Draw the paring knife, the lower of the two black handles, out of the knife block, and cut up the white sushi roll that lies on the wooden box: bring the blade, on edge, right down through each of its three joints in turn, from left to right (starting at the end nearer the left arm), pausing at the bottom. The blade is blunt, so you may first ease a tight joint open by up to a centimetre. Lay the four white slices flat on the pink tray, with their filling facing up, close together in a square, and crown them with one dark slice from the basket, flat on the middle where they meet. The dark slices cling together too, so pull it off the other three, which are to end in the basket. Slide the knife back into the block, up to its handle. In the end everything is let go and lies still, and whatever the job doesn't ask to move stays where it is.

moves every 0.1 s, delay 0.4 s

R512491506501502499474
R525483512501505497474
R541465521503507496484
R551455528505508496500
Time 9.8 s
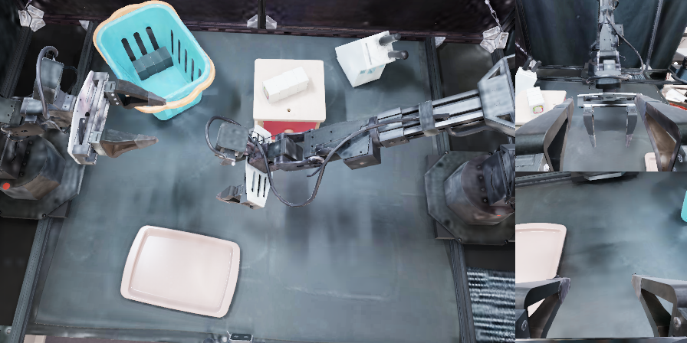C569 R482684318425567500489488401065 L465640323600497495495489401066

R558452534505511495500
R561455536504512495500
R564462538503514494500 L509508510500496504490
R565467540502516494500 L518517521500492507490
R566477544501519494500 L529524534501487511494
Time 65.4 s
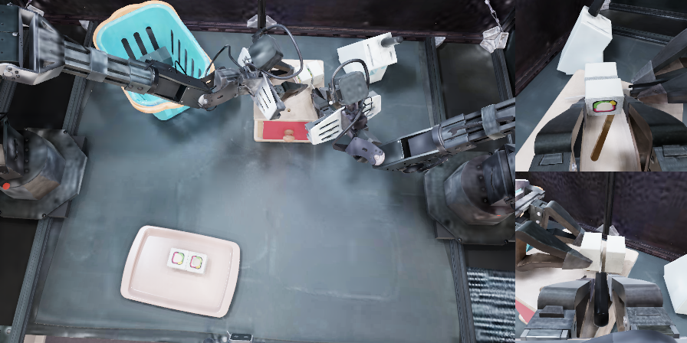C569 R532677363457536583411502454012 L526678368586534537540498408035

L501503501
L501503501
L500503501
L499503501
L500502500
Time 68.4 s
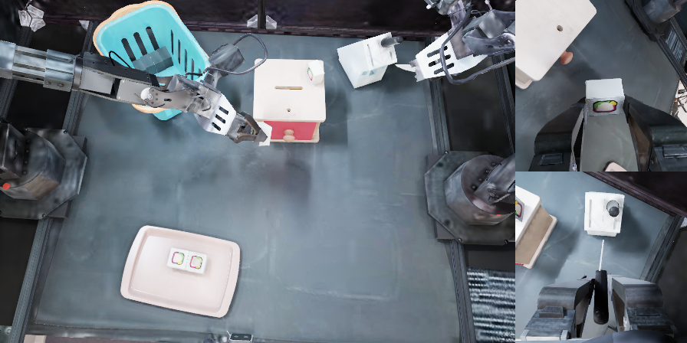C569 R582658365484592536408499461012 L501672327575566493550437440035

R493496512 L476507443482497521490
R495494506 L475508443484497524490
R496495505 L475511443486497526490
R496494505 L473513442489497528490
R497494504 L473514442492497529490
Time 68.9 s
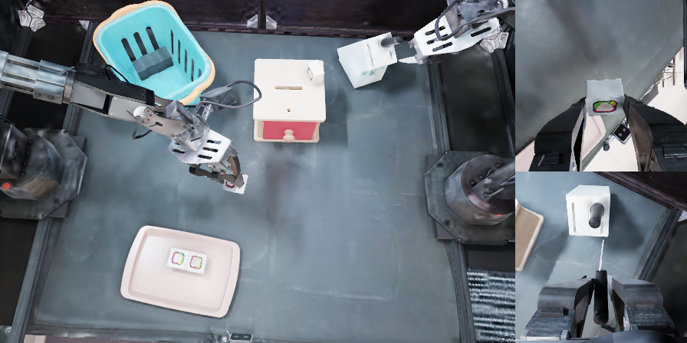C569 R582660372486595529407498463012 L489676304553580472572440466035

R498496503 L472515442496496530490
R499498502 L471514442499496530490
L474523449502497526490
L477532456503498522490
L485538473502499514490
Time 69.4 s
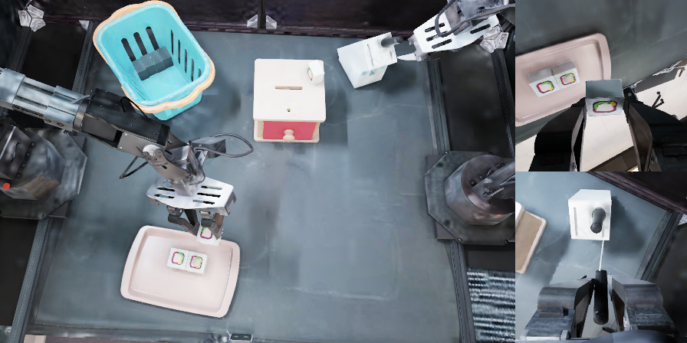C569 R581659373485594530407497462012 L478681280519590462594472481035

L491539487501500507490
L497525495
L495514499
L494506499
L493504499
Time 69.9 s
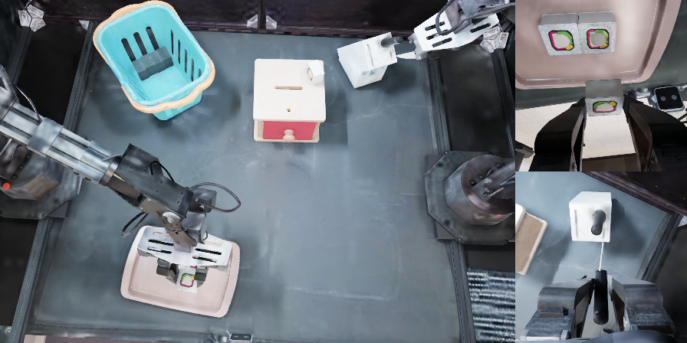C569 R581659373484594530407497462012 L470694265496594465599498484035

L493504499
L493504499
L495503499
L496502499
L497501499
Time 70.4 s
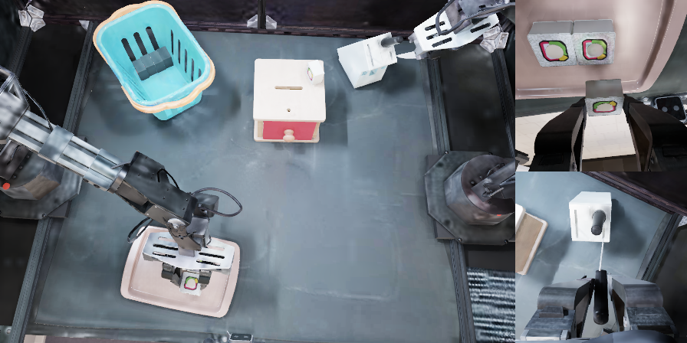C569 R581659373484594530407497462012 L470696265496594465599498484035

L498500499
hold
hold
hold
L500506501
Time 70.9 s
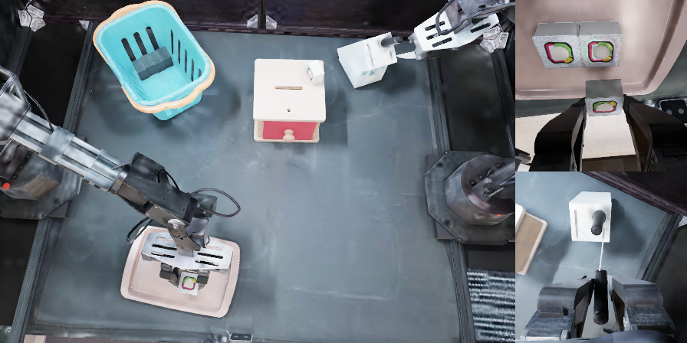C569 R581659373484594530407497462012 L469697265495594465599500484035

L500511502501501499490
L501514503
L501512503501501499490
L500509502
L501507502
L501508503
L501509503
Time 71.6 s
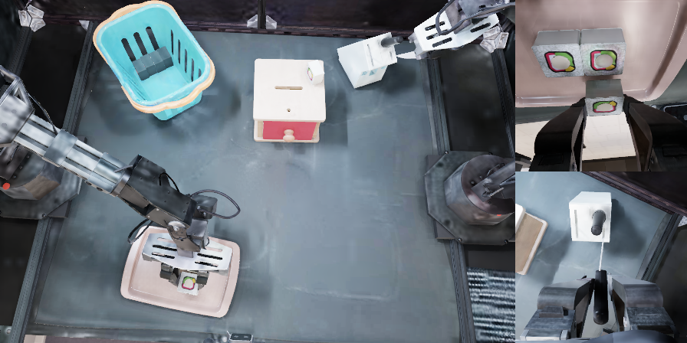C569 R581659373484594530407497462012 L469701265495594466598499483035

L501508504500500500490
L502506503
L502503503
L502501502
L502500503
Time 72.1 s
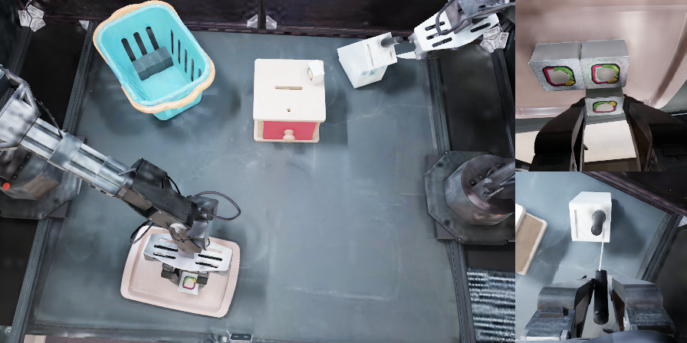C569 R581659373484594530407497462012 L468704266494594467598499481035

L502500503
L502500503
L503500502
L503500502
L502500502
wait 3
L500500500500500500514
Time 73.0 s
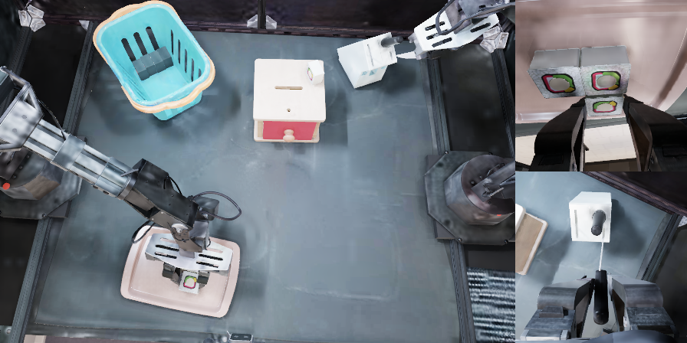C569 R581659373484594530407497462012 L469705266494594467598499481035

L500500500500500500509
L500500500500500500507
hold
hold
hold
L500486504
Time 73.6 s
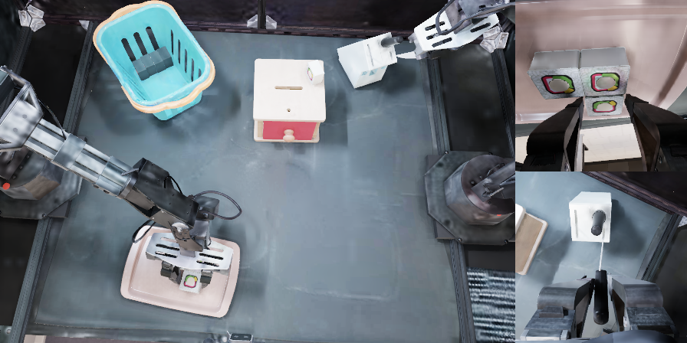C569 R581659373484594530407497462012 L469705266494594467598499481044

L501472509
L504452507500501497500
L508438504499500493500
L513446513498502485500
L517458526497503478500
L521471540499504472512
L522479545500503471512
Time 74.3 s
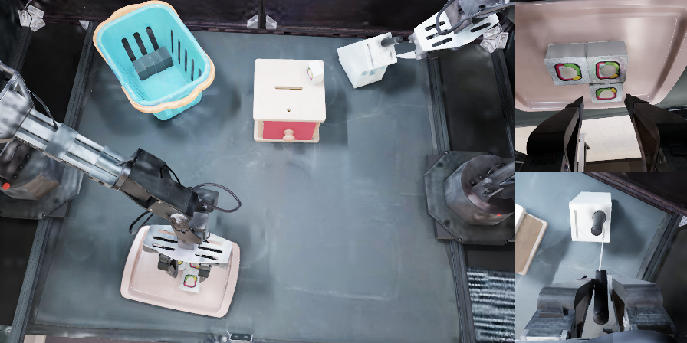C569 R581659373484594530407497462012 L469695269494594467598499481044

L522482545503504471508
L521483545506503471500
L521483544509503472500
L521482544511503472500
L521482544514503473500
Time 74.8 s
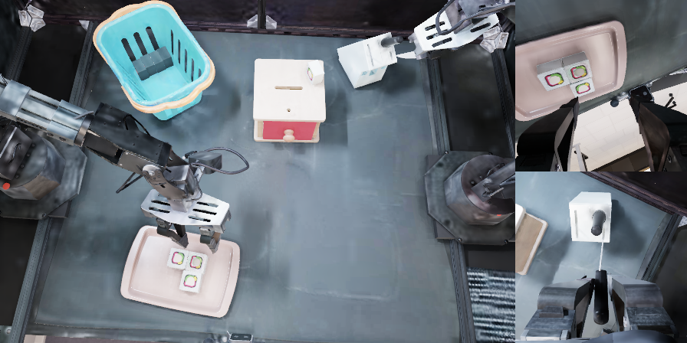C569 R581659373484594530407497462012 L478683284526590464589463474055

L520483545516502475500
L520483545519502476500
L520483545521502478500
L520483545522502479500
L520483545524501481500
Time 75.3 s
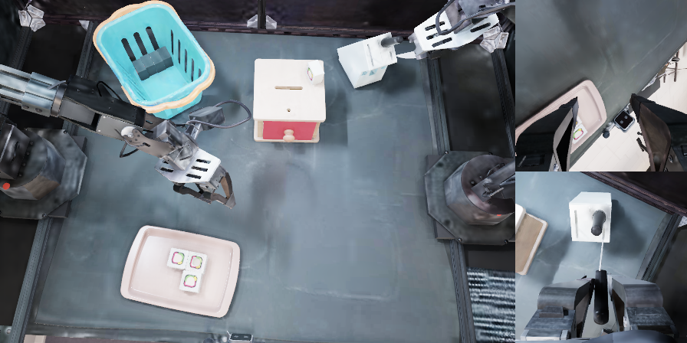C569 R581659373484594530407497462012 L487677304559577476567437461055

L520483545524499483500
L520484544526500485500
L519486543528500487500
L518488544529498489500
L518489543528496491500
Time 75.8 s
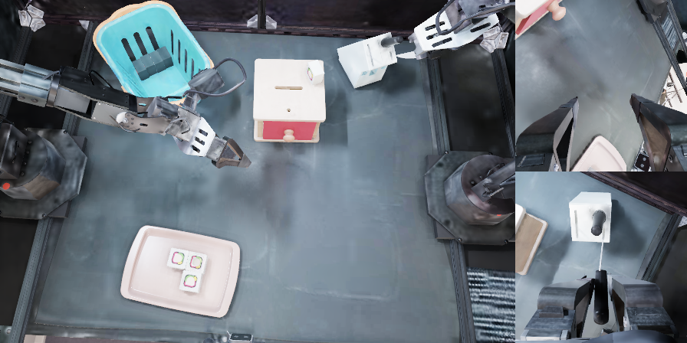C569 R581659373484594530407497462012 L497672323580560497546435439055

L518488543527495492500
L520485543528495492500
L520483543528494493500
L522485543528494494500
L524487543528493495500
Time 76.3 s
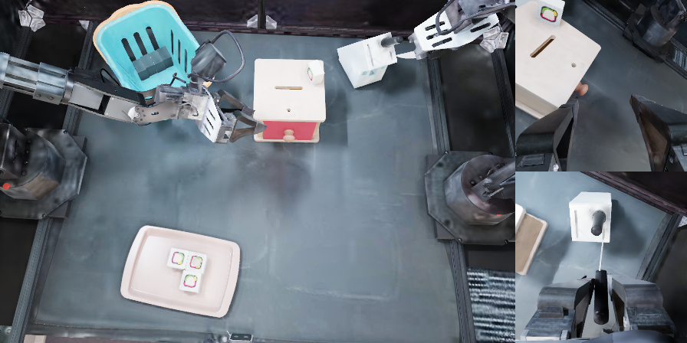C569 R581659373484594530407497462012 L505668342588542520538460417055

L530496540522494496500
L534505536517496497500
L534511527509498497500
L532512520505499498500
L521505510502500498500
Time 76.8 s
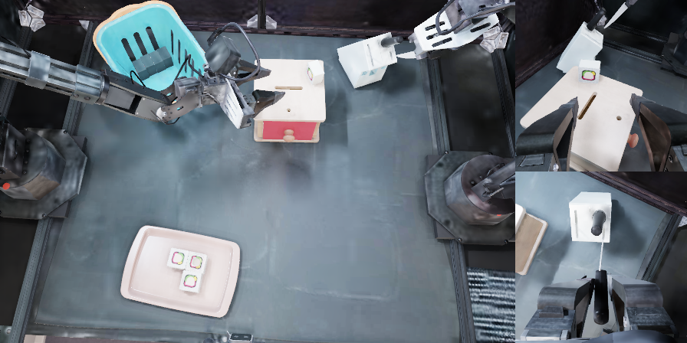C569 R581659373484594530407497462012 L514666361588524541544492411055

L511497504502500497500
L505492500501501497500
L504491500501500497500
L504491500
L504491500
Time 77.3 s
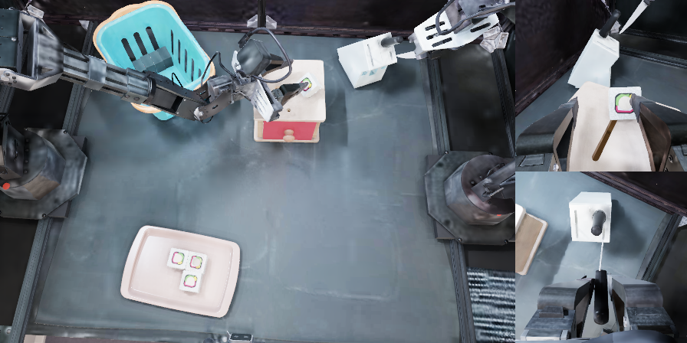C569 R581659373484594530407497462012 L524673369587520545546499411055

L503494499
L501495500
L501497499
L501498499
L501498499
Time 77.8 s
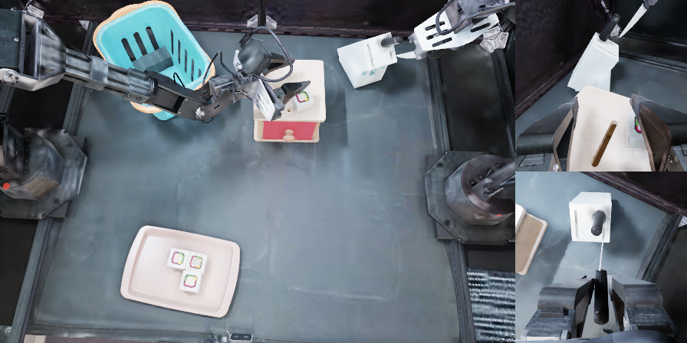C569 R581659373484594530407497462012 L525671369587519545546499411055

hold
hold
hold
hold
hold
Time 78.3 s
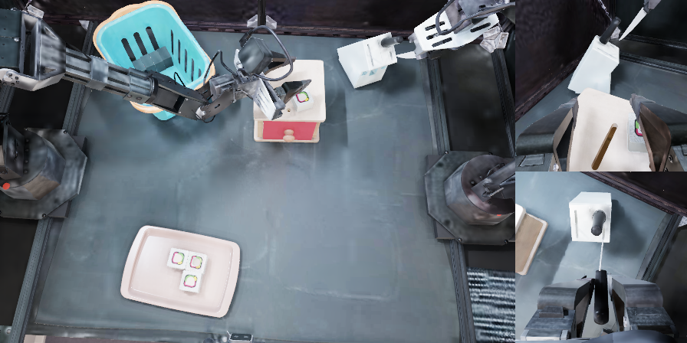C569 R581659373484594530407497462012 L525671369587518545546498411055

R500501502
R500503503500499500490
R500505505
R500505505500498501490
R501504503
R501504501
R501503499
R501503498
R501503498
R501503498
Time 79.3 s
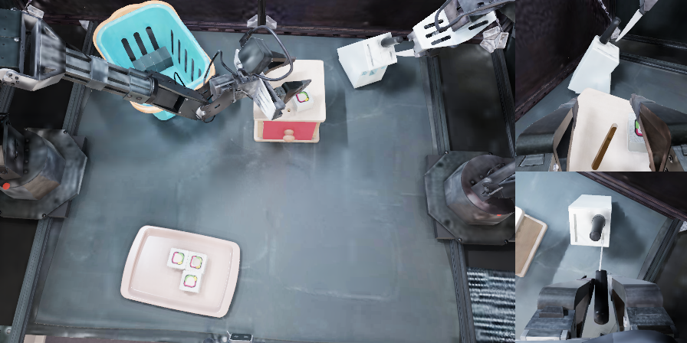C569 R581660375483594530408496460012 L525671369587518545546498411055

R501502498
R501502499
hold
hold
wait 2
R498502501
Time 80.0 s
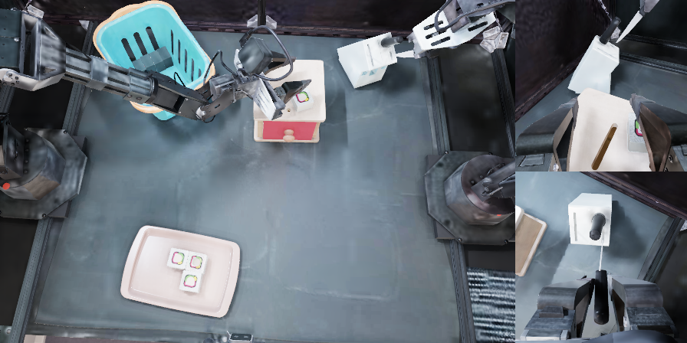C569 R581661375483594530408496460012 L525671369587518545546498411055

R497504503
R497506504
R497507504
R498506503
R498502501
R499501501
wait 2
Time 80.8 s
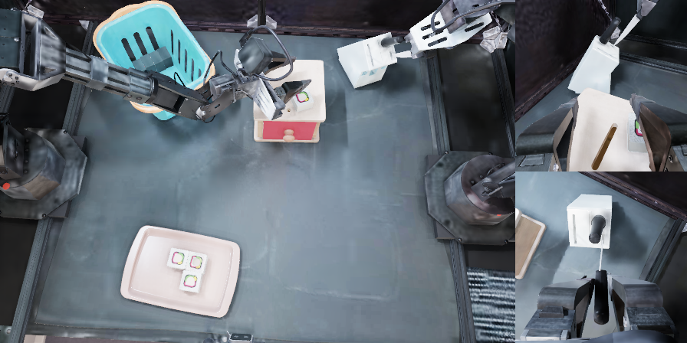C569 R580662376483594530408496460012 L525671369587518545546498411055

R497507504 L499493497497503502500
R496513509 L497485495495505504500
R495520513500501500490 L494482490490509508500
R494522515 L490486488486512512500
R494525518500501500509 L487490487485511517500
R493527520 L486491485487511521500
R494523516 L490491481489509520500
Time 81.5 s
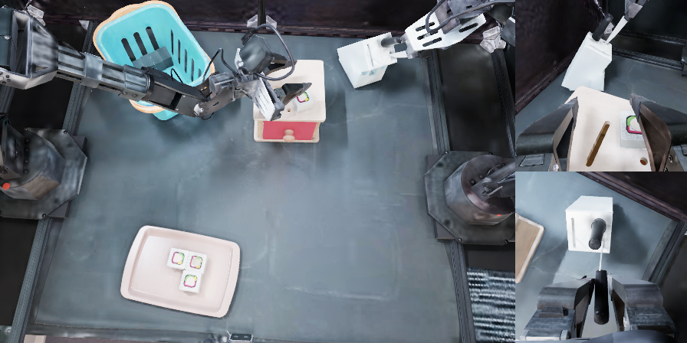C569 R579666379483594530408496460012 L525669365589526538540496408055

R498513509 L491492489494504517500
R499509507 L488493491498502521500
R500505505 L487492489502501525500
R500503503 L488493484503499526500
L497505488503499517500
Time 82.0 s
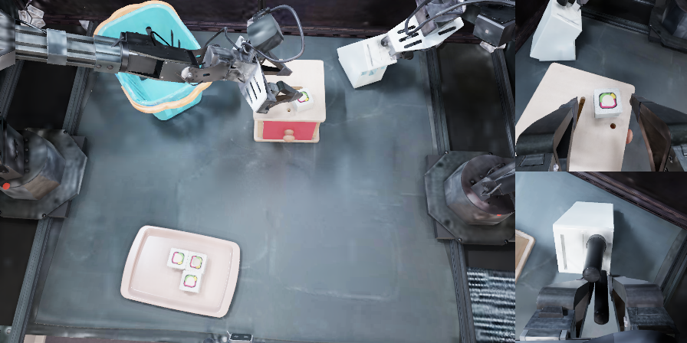C569 R576676386483594530408496461013 L520668357582556516529485406055

L505521495503500509500
R501499501500500500519 L506522502501499504500
R501499500500500500519 L504513504
R501499500500501500513 L502504503
L502502502
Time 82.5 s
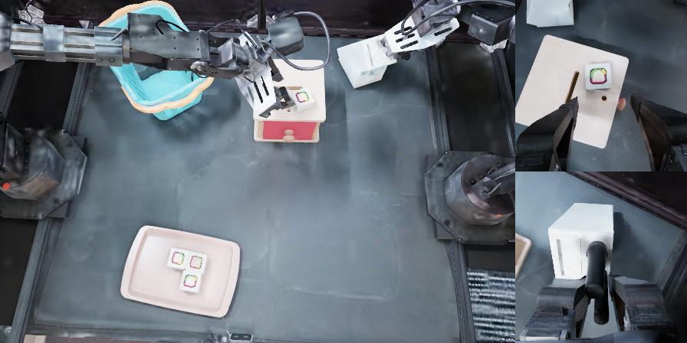C569 R576678387483594530408496461013 L516668352562576519531497405055

L502502501
L501502502
L501501502
L500502501
hold
